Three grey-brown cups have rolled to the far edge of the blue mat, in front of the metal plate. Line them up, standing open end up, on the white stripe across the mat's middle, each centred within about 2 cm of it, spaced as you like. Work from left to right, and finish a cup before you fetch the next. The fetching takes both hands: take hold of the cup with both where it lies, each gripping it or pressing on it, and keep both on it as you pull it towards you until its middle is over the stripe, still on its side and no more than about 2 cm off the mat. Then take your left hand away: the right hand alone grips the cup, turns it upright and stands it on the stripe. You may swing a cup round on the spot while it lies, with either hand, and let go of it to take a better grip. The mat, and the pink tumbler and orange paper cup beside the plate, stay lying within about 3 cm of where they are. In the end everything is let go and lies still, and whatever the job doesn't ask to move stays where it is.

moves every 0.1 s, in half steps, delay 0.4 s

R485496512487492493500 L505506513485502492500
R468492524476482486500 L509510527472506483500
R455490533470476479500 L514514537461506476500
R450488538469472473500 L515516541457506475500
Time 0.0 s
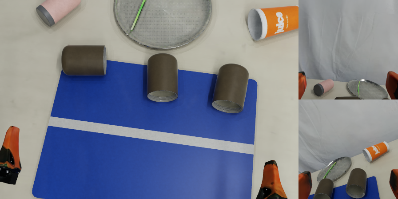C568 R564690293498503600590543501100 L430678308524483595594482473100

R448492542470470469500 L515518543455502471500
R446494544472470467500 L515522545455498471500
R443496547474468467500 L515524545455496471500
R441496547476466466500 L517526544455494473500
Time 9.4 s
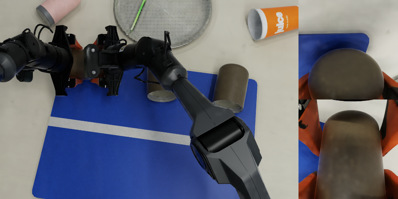C568 R464741366436574521495468595075 L454743367534589530497469595075

R492494430496492502490 L493490434500490500490
R493494432496492502490 L493490438500492500490
R493494440498494502490 L494490444500494500490
R494494448498494500490 L495490452502494500490
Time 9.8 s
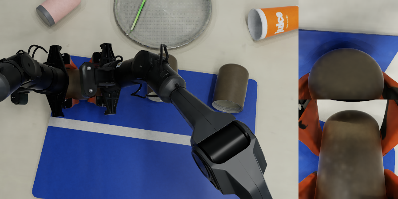C568 R462741351436575513489474596075 L452742351532591527491475596075

R495494458 L496490462502494500490
R497496468500496500490 L499492472
R499496474 L500494478502496500490
R498496478500498502490 L498494484
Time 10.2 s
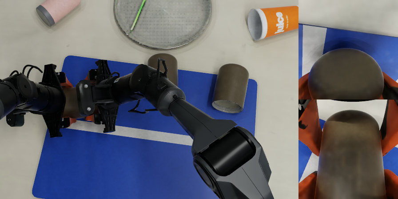C568 R461741340435576508485476596075 L451742340531592526487477596075

R498498480500498502490 L498494486
R498496482 L499494488502498500490
R498496484500500500490 L499492488
R498496484500498500490 L499492488
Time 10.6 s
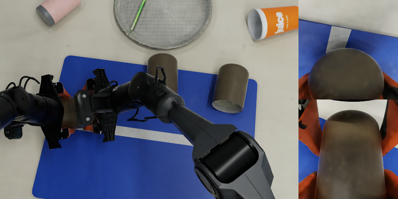C568 R461740335435576506482477596075 L451742335530592526484478596075

R499496488 L499494492502498500490
R501498492 L502494498
R502498496 L502494502
L500494502
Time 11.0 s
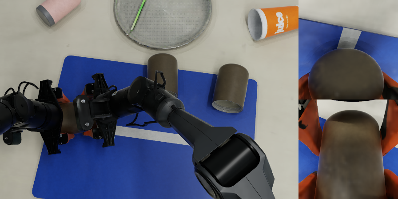C568 R460740332435576505482478596075 L450742332530592526484479596075

L500494504
L500494504
L500494504
L500496504
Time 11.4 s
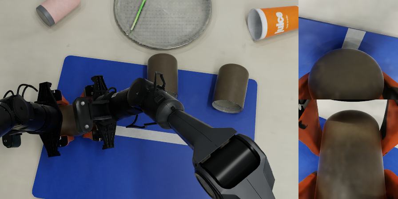C568 R460740331435576505481478596075 L450742331530592525483479596075

L500496504
hold
hold
L500498502502500500526
